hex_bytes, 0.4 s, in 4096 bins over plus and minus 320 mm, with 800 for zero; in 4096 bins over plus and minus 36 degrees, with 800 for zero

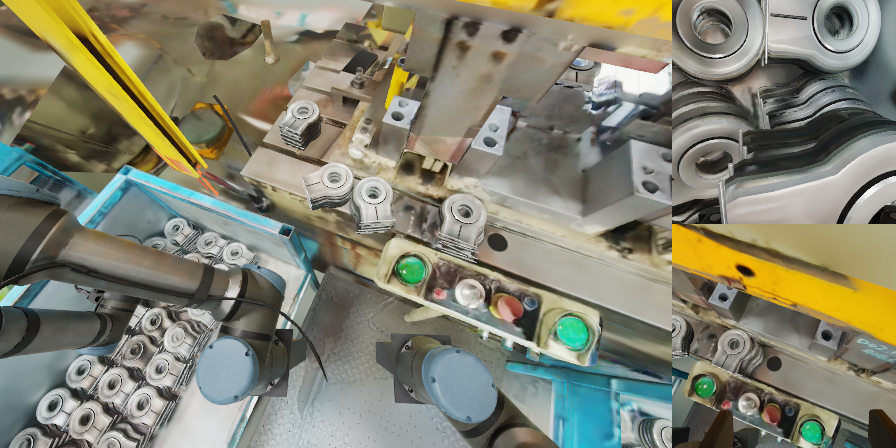R 453 42 65, 1 88 47, 100 0 -2, 87. L -720 896 182, -24 97 9, -90 -25 36, 69. Camera 1055, -2 91 41, 100 2 0

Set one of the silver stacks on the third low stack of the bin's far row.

8008008008008008000077F780381B800800800AD4
